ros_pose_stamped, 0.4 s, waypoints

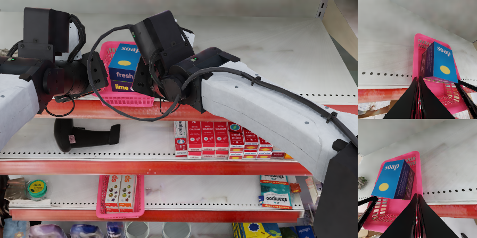R 416 41 507, 77 20 -61, -2 -94 -34, 4. L 419 160 508, 76 -23 -61, 3 -92 38, 5. Camera -125 8 956, 69 -2 -72, -1 -100 2
right_pose: {position: {x: 0.4164, y: 0.0414, z: 0.5066}, orientation: {x: -0.893, y: 0.083, z: -0.416, w: 0.150}}
right_gripper: {position: 0.0038}
left_pose: {position: {x: 0.4194, y: 0.1600, z: 0.5076}, orientation: {x: 0.892, y: 0.095, z: 0.408, w: 0.172}}
left_gripper: {position: 0.0047}

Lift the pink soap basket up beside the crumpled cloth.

right_pose: {position: {x: 0.4728, y: 0.0444, z: 0.5014}, orientation: {x: -0.883, y: 0.088, z: -0.424, w: 0.182}}
right_gripper: {position: 0.0000}
left_pose: {position: {x: 0.4738, y: 0.1611, z: 0.5061}, orientation: {x: 0.880, y: 0.091, z: 0.429, w: 0.184}}
left_gripper: {position: 0.0000}
